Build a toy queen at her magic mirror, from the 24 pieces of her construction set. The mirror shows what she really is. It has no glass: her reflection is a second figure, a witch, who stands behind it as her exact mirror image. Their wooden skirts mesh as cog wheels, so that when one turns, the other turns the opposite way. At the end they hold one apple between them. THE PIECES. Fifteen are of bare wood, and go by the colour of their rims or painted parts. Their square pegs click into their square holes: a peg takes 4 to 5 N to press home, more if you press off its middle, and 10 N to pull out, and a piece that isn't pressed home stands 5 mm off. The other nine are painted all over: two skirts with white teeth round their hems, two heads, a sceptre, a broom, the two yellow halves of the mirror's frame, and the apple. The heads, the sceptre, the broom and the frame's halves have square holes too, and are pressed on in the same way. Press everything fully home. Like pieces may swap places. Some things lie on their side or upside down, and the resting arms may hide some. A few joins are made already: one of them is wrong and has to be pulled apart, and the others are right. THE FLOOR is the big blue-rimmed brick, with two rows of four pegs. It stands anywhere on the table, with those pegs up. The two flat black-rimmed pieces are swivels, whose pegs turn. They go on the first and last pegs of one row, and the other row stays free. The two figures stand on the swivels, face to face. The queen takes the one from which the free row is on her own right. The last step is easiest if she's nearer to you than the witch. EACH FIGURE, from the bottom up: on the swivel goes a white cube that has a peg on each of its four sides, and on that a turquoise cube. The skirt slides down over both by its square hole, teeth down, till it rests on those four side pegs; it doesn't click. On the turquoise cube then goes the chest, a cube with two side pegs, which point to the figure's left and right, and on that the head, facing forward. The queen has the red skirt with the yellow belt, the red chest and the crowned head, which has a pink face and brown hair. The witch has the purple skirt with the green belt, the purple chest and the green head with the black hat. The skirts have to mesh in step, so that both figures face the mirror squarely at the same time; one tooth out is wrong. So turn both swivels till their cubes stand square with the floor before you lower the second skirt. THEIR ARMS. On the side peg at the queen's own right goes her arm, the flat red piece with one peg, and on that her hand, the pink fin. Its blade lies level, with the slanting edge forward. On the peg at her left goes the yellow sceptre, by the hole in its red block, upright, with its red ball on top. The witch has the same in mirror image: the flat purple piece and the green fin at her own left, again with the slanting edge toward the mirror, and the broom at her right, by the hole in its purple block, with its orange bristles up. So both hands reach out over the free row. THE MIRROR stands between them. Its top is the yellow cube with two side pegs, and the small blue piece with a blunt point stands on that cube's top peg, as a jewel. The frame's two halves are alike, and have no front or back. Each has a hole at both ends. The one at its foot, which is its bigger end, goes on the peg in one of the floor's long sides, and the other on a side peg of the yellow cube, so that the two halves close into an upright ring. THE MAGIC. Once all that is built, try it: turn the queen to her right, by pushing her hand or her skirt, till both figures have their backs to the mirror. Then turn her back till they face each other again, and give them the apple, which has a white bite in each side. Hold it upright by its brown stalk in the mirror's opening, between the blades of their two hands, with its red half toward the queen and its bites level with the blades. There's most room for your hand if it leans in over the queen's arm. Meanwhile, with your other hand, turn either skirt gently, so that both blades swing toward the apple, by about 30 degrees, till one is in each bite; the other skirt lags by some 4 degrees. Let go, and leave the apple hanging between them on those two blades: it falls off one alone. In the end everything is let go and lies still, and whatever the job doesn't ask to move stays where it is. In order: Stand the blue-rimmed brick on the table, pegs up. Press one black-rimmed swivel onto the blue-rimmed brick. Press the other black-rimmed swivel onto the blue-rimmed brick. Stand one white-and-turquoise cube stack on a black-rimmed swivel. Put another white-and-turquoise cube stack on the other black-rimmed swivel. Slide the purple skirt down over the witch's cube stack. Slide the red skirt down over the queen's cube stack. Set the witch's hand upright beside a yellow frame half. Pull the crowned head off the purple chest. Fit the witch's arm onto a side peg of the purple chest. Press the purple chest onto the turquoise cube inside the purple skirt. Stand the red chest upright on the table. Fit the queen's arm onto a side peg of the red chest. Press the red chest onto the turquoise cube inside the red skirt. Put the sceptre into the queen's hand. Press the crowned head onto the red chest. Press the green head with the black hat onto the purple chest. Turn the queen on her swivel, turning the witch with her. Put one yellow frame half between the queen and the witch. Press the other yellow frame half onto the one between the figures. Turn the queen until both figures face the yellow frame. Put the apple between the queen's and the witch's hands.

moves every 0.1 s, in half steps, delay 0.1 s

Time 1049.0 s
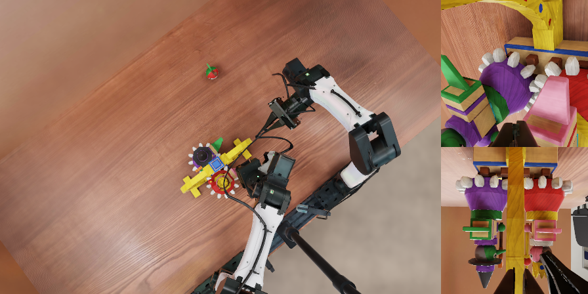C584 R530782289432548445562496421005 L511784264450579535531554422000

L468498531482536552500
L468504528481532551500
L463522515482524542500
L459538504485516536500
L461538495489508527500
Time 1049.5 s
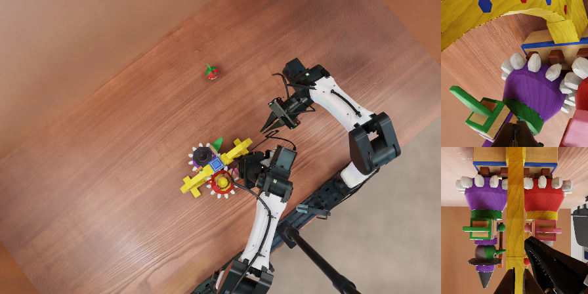C584 R530782289432548445562496421005 L509788270442571539504550414000

L463536489487504523500
L466518491494502518500
L469506491496500515500
L471498492497498513500
L472494494500498513500
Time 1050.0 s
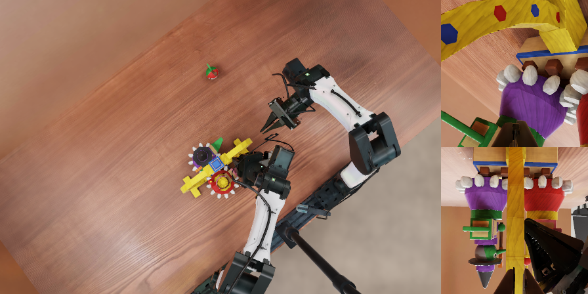C584 R530782289432548445562496421005 L508793269440571538499547412000

L472494494500496513500
L472494494500496513500
L472494494500496513500
L472494494497496513500
L472494494497496513500
L472494494499496512500
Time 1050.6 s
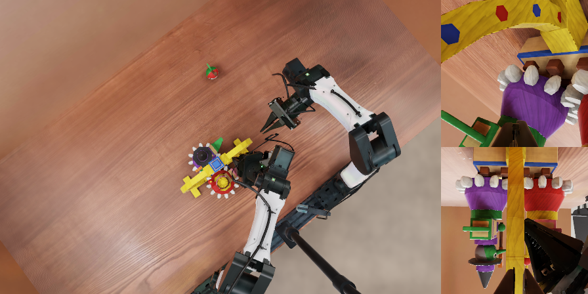C584 R530782289432548445562496421005 L508793269440571538499547412000

L474494495500496513500
L474494495500496513500
L474494495500496513500
L474494495500498513500
L474494495499498512500
L476496494500498510500
L479496494498498509500
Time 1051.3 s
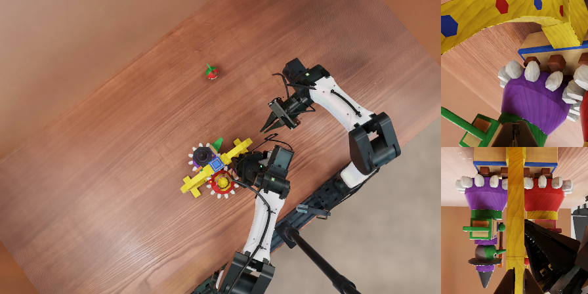C584 R530782289432548445562496421005 L507792270439569538499547412000

L481498492498498509500
L481498492498498509500
L481498492498498509500
L482498494498498509500
L481498492498498509500
L485498493499498507500
L486500492498498506500
L488500493
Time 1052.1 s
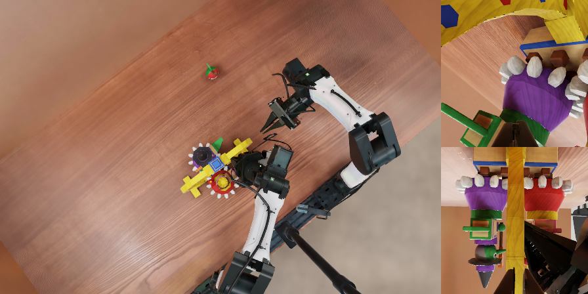C584 R530782289432548445562496421005 L506792270438568538498548412000

L488500493
L488500493
L488500493
L488500493
L497502488500496503500
L506504482503496500500
L523496477521484486500
L534486473538472471500
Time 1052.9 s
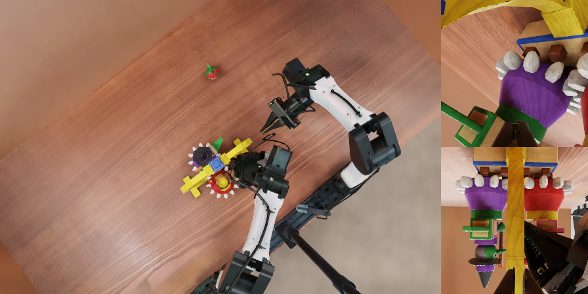C584 R530782289432548445562496421005 L505793268436567537501548413000

L541484466553458458500
L541488464561448448500
L539496462564442441500
L539502459565440436500
L534504453563438432500
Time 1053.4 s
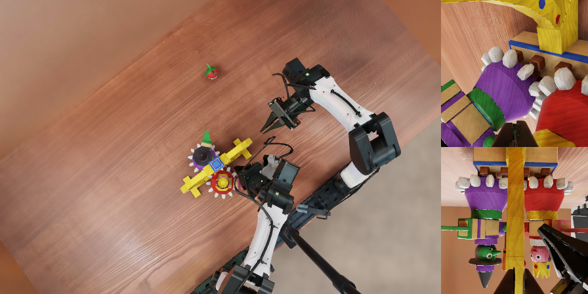C584 R530782289432548445562496421005 L510791261441568543536570439000

L531508451561438431500
L522502452560438430500
L518500451558438431500
L510498452556438432500
L506500454556438432500
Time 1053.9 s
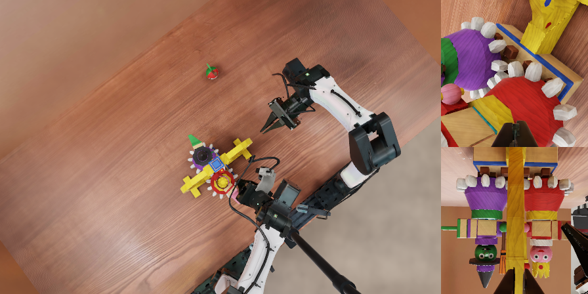C584 R530782289432548445562496421005 L512793250449571548575564485000

L498498458556440432500
L492498458556440432500
L487496462552442434500
L481498465550444432500
L476498472549446434500
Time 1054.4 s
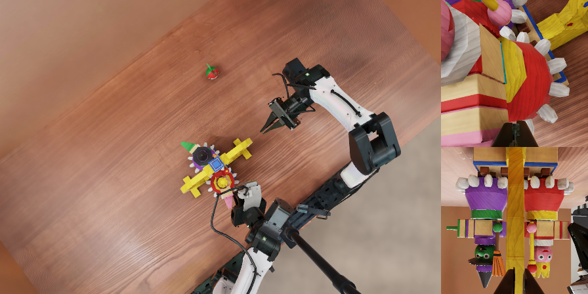C584 R530782289432548445562496421005 L509793242457571555590529532000

L470498474548446436500
L464498482545448436500
L463498486545450436500
L462498493543454438500
L462498496542456439500
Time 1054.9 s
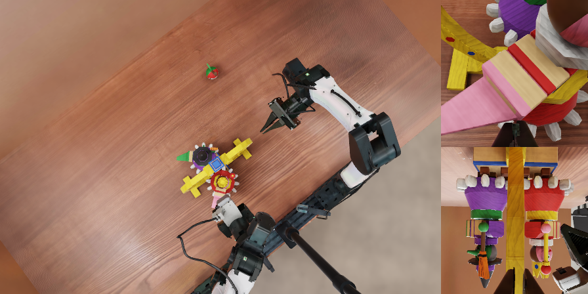C584 R530782289432548445562496421005 L500793238463568564575480564000

L469498501537464445500
L476500504534472450500
L487502507526480460500
L493502509521486466500
L497500510518490471500
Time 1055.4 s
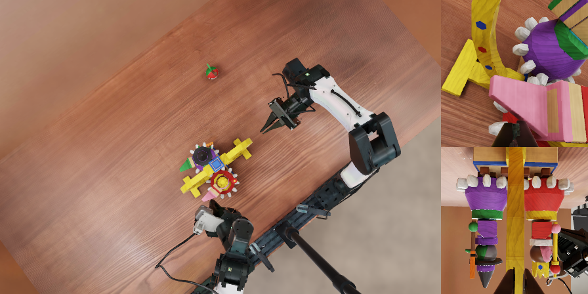C584 R530782289432548445562496421005 L492792238465562570549448570000

L497498510518492471500
L497498510519492472500
L497498513518492474500
L499500514515492474500
L499502514515494474500
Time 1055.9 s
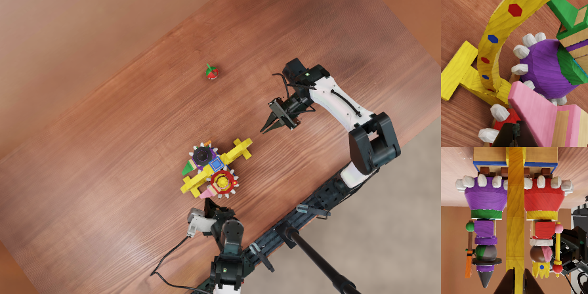C584 R530782289432548445562496421005 L489792240466559573534435568000

L500504513513496477500
L505508509509498479500
L509506507507502485500
L512502507506504489500
L512500504503504492500
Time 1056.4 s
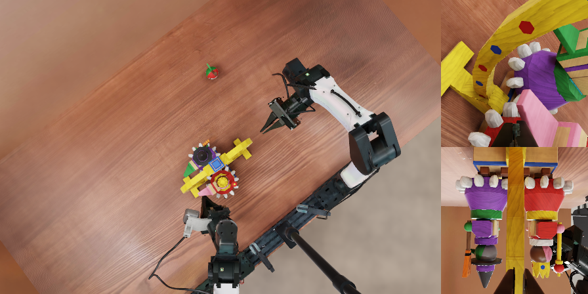C584 R530782289432548445562496421005 L487792241468558575525429566000

L511498506505504494500
L511496506505504494500
L511498506504506495500
L511498506504506495500
L511498506504506495500
L511498506504506495500
L511498506504506495500
L511498506504504495500
L511498506504504495500
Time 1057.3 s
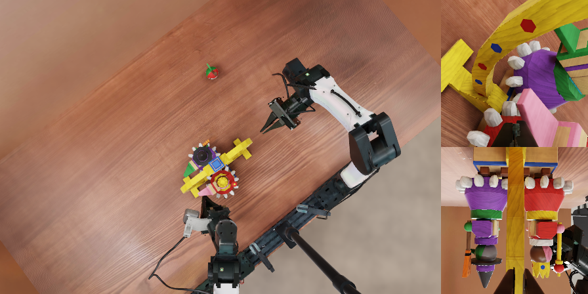C584 R530782289432548445562496421005 L487792241468558575524428566000

L511496506504504495500
L509496505504506495500
L511496506504506495500
L511496506502506497500
L512498504502506497500
L511496506504506498500
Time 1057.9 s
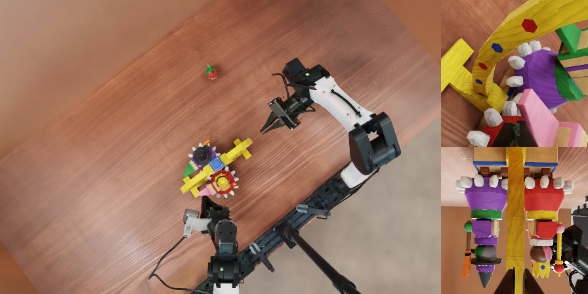C584 R530782289432548445562496421005 L487792241469558575523428566000

L511496506504506498500
L512496504502506497500
L510496503502506497500
L511496506502506497500
L511498506502506497500
L512496504502506497500
L512496504502506497500
L511496506502506497500
L511496506502506497500
L511496506504506498500
L512496504502506497500
L514466508508510499500
L516436512512516501500
L518418506513514500500
L518402506517512498500
L507428513521500483500
L497456523526492470500
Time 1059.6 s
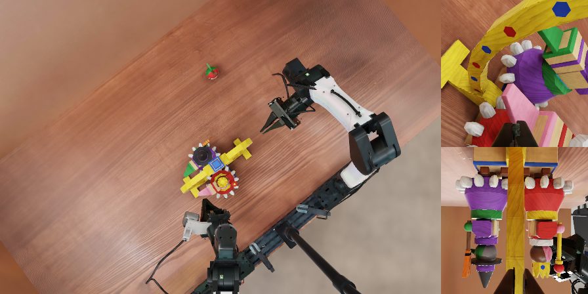C584 R530782289432548445562496421005 L488785239470557577524427564000

L487486536532480452500
L487506546539476437500
L494522551536480434500
L502528552532484436500
L510526549525492451500
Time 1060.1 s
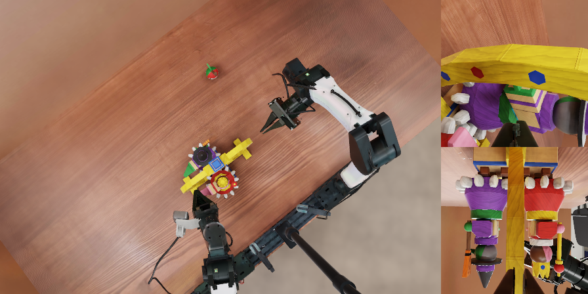C584 R530782289432548445562496421005 L481784249470545584489411544000

L509532540514498465500
L508536522506502479500
L510532510503504487500
L512520504503506492500
L515510504502508494500
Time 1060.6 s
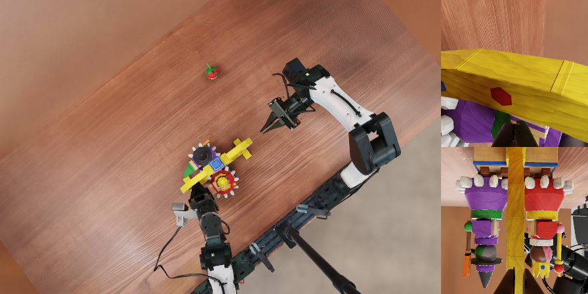C584 R530782289432548445562496421005 L480790253472545585476411539000

L514498505504508495500
L514496505504508495500
L514496505504508495500
L516496505504508495500
L515496504504508495500
L514496505504506495500
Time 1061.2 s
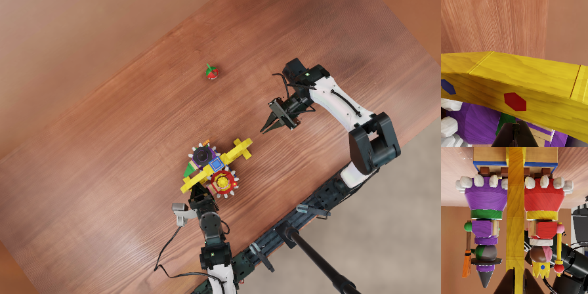C584 R530782289432548445562496421005 L480790253472545585476411539000

L514496505504506495500
L514496505504506495500
L514496505504508495500
L514496505502508497500
L514496505502508497500
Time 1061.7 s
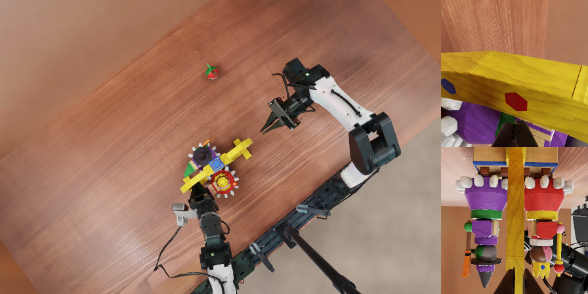C584 R530782289432548445562496421005 L480790254472545585475411539000

L514496505504506498500
L514496505504506498500
L512496504502506497500
L512496504502506497500
L514496505502506497500
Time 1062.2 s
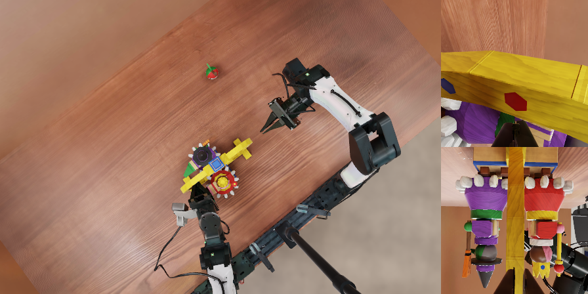C584 R530782289432548445562496421005 L481790254473544585475411538000

L514496505502506497500
L512496504502506497500
L512496504502506497500
L514496505502506497500
L514496505502506497500
L514496505502506497500
L512496504502506497500
L512496504502506497500
L512496504502506497500
L512496504501506498500
L510496503501506498500
L512490497503508502500
L516486489502510507500
L520488475491516521500
L520496465480522535500
L523480470478528548500
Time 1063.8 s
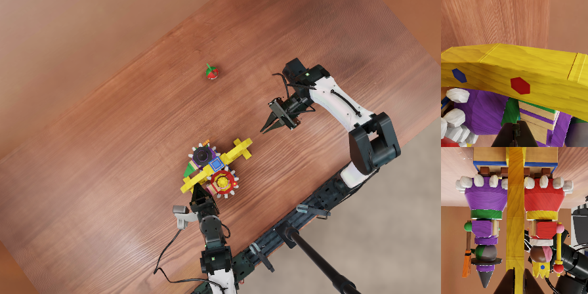C584 R530782289432548445562496421005 L482790249475547584482412544000

L524468478477530558500
L529472479472532562500
L530480478470534565500
L532484479470534565500
L533486480468534567500
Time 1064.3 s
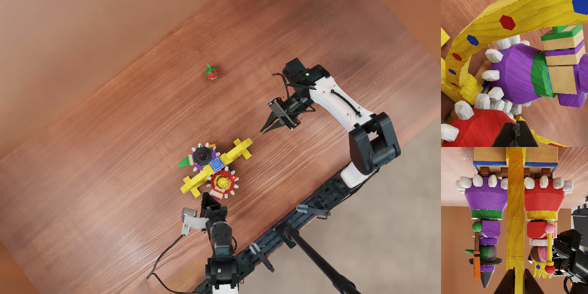C584 R530782289432548445562496421005 L490789243476556579522423561000

L535490484464536566500
L538498487462538565500
L539496492464538563500
L538488499468538564500
L540474511472538562500
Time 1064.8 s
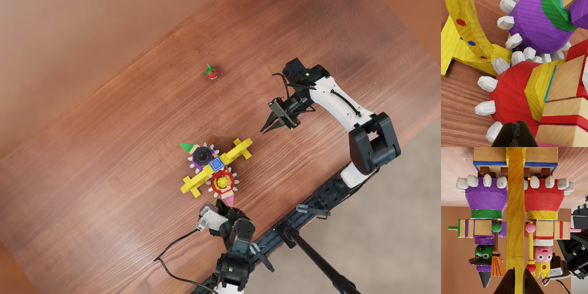C584 R530782289432548445562496421005 L500794237474570567564460566000

L538466519475540562500
L538464527478542561500
L539468531476544560500
L537468537476548560500
L538468542473550560500
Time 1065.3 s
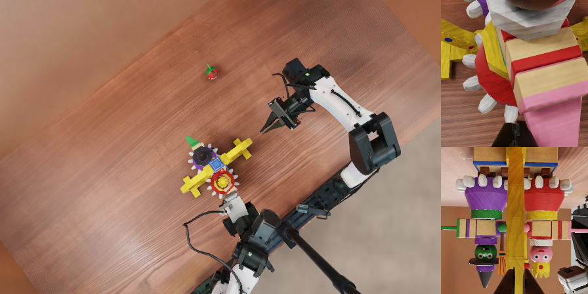C584 R530782289432548445562496421005 L509795239466575558588504547000

L534470547471552561500
L535472553469554559500
L530472556468558561500
L526472558466560560500
L519472553469556557500
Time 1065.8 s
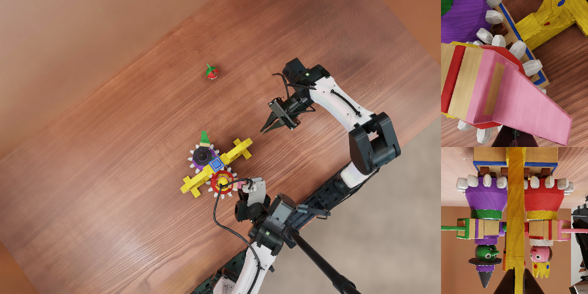C584 R530782289432548445562496421005 L514795247458576550590543509000

L514474551471552551500
L508474545477542543500
L505474539482536536500
L499474537485528532500
L497474536488526529500
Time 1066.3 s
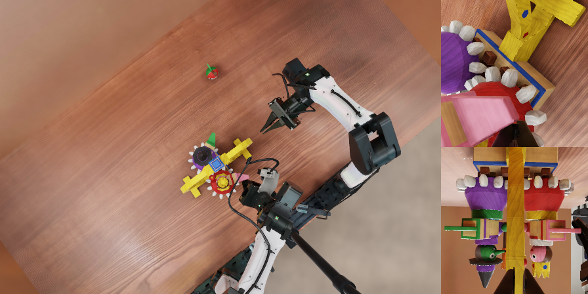C584 R530782289432548445562496421005 L517794253454575547575561475000

L496476538489524527500
L496476535489524527500
L493476535488522529500
L493476535486522527500
L493476532490520523500
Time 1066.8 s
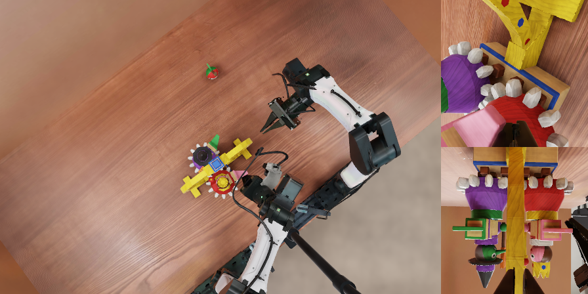C584 R530782289432548445562496421005 L516794256451574545560567457000

L495476529492516519500
L496476525499510514500
L497476523503506510500
L493484512504502508500
L489492504501500508500
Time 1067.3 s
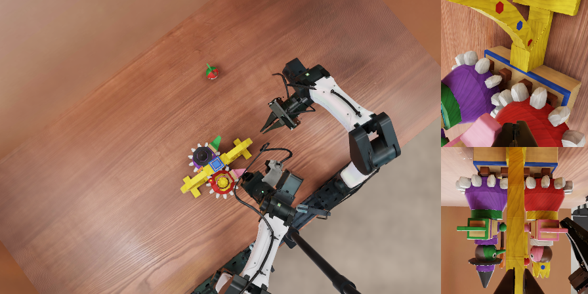C584 R530782289432548445562496421005 L516794258449574545552567448000

L489492504502500507500
L491492505502500507500
L491492505502498507500
L491492505504498505500
L491492505504498505500
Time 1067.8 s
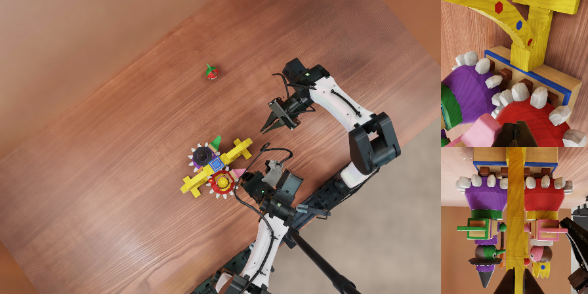C584 R530782289432548445562496421005 L515794258449574545552568448000

L491492505504498505500
L491492505504498505500
L491492505504498505500
L491492505504498505500
L491492505504498505500
L494494505
L495496504
L498496503
L498496503
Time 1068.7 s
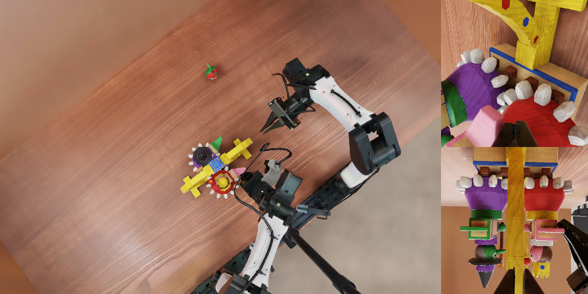C584 R530782289432548445562496421005 L514793258448572545551569449000

L499498502
L499498502
L499498502
L499498502
L499498502
L499498502
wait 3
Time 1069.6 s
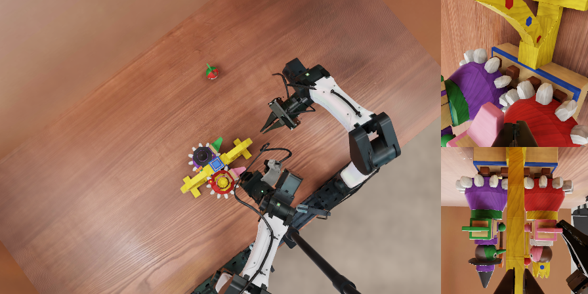C584 R530782289432548445562496421005 L514793258447572545551570449000

R494496508514496505500 L511486506508494493500
R489490514527492511500 L520474510515486487500
R482486526549484518500 L528454504524480478500
R477482536567478524500 L534434496532476472500
R479502534577470522500 L537428488532478469500
R483520532579468519500 L538422487532480469500
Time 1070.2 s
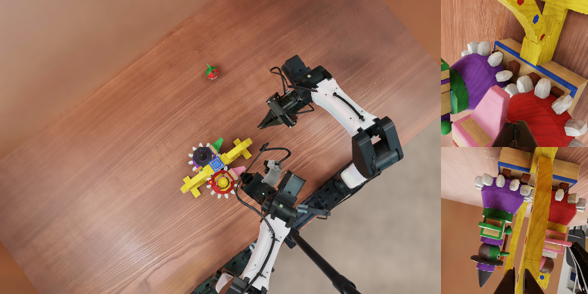C584 R527781294429554454566526430005 L516789256447572545560569460000

R483528535583466517500 L533432493525484474500
R486530535585466515500 L528444494519488479500
R486532535586468513536 L521460499514492485500
R486532537587468512536 L519468502511496489500
R485532539587470509517 L514488498505498494500
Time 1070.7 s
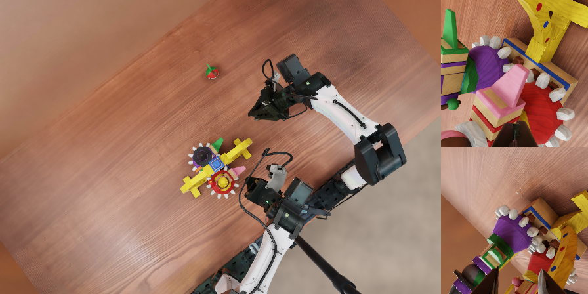C584 R522786303427563475568567471041 L518783254449572547568567470000

R484532541588470508500 L509506492498498499500
R484532541589472506500 L508506493
R485532542590474504500 L508506493
R487544543588478500500 L509504495
R487558543586480496500 L509504495
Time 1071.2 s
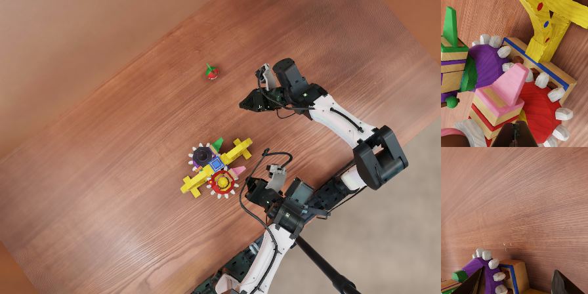C584 R516791313421561501560576527041 L518783254449572547568567471000

R487558543588484495500 L509504495
R486560545586486493500 L508504493
R487564546586490491500 L509502495
R487564546586494491500 L505502496
R487564546584500489500 L505502496
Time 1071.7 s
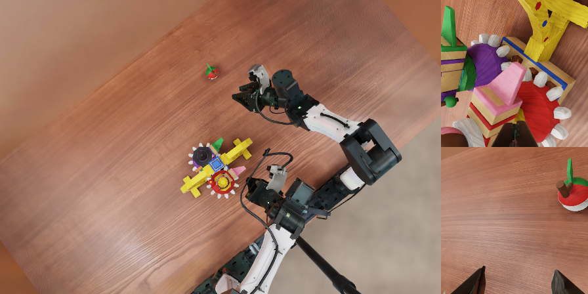C584 R510794324415543529549547573041 L519783253448572547568567471000

R487564546581504487500 L507502498
R479550550570508488500 L507502498
R471532556562510492500 L507502498
R473524548543510493500 L507502498
R474516540529508495500 L507500498
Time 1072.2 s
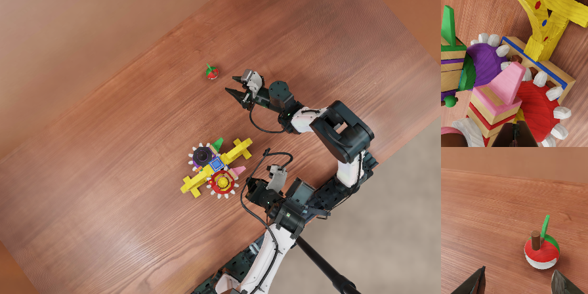C584 R505800332414524545548510587041 L519783253448572546568567471000

R482512526516508495500 L504500498
R488510519509506495500
R498520506503506492500
R504530498499504492500
R504528498498504493500
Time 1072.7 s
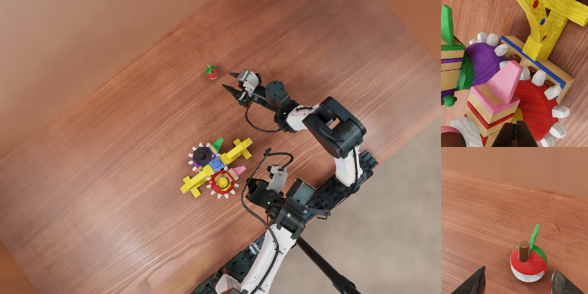C584 R504800334415523548550504587041 L519784253448572546568567471000

R504528498498504493500
R504530498498504493500
R504528498498504493500
R504528498498504493500
R504528498498504493500
R504528498498504493500
R504528498498504493500
R504528498496504495500
R504520498
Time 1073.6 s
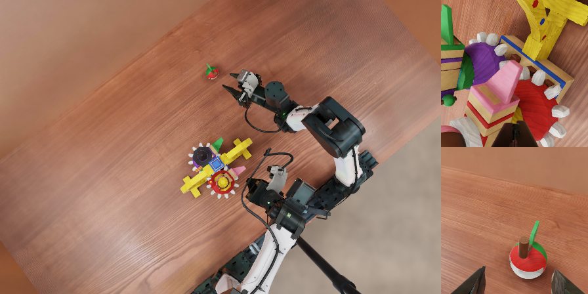C584 R504803334416525548551503586041 L519784253448572546568567471000

R503510500
hold
hold
R479492517503498502500
R459484534506498505500
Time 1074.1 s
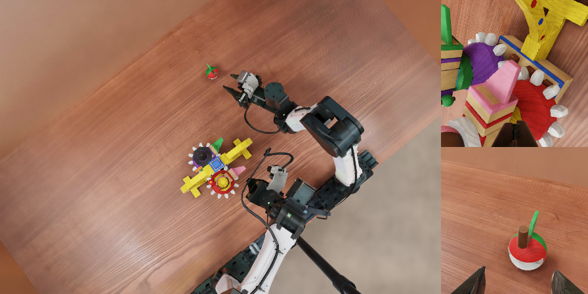C584 R504804334417526549551504586041 L519784253449572546568567470000

R440484547508496506500
R434486550508496506500
R441494540505496504500
R448500531
R464492520
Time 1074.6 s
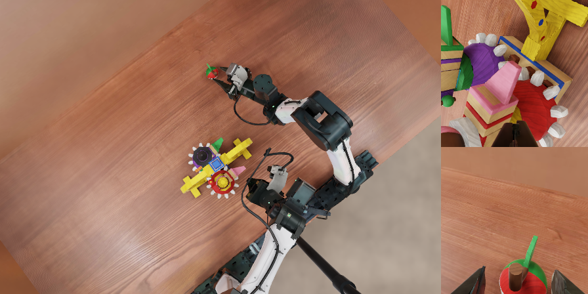C584 R494806341416524548550503587041 L519784253449572546568567470000

R479486514
R494496505500500500500
R501506498500502497500
R502506501
R500506500
